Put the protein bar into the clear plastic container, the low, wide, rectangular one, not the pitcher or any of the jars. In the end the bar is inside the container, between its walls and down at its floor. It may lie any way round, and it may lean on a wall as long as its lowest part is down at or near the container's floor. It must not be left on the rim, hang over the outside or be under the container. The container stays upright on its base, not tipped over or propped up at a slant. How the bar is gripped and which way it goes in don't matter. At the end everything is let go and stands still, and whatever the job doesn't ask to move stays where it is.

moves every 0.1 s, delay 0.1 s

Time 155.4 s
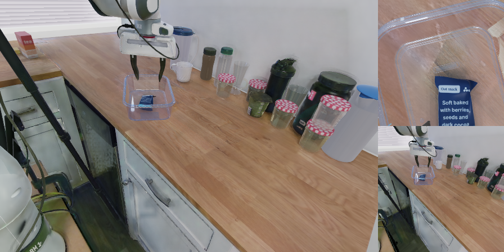C537 R469592441500600500600500498079e436492331

R499497496
R500497496
R501497497
R501498498
hold
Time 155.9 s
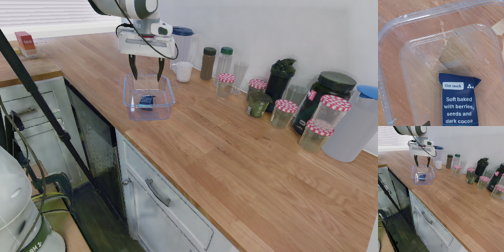C537 R468592440499600500600501498079e435492330

hold
hold
hold
hold
hold
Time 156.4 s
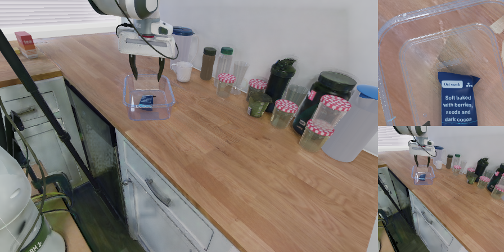C537 R468591440499600500600501498079e435492330

hold
hold
hold
hold
hold
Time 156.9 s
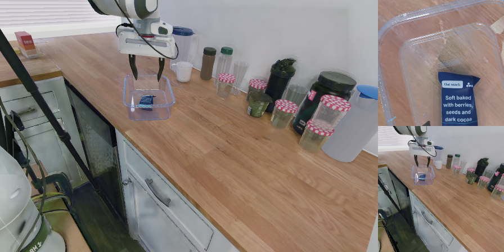C537 R468591440499600500600501498079e435492330

hold
hold
hold
hold
hold
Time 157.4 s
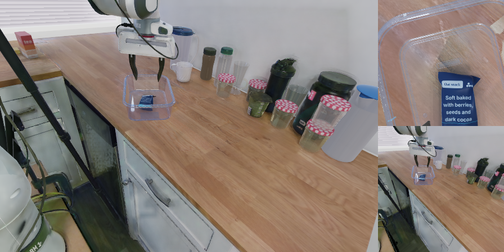C537 R468591440499600500600501498079e435492330

done
